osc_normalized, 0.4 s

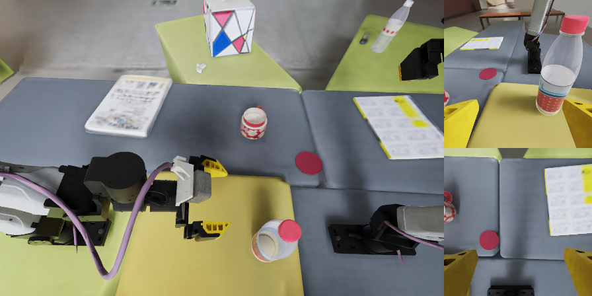R 277 -444 318, 45 1 -89, 1 -100 0, 94. L 43 -13 208, 9 -96 -26, -100 -8 -3, 94. Camera -79 -18 573, 54 2 -84, 3 -100 -1

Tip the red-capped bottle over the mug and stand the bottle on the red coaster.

[0.000, 0.000, 0.000, 0.000, 0.000, 0.000, -1.00, -0.257, 0.047, -0.017, -0.086, 0.012, -0.141, -1.00]
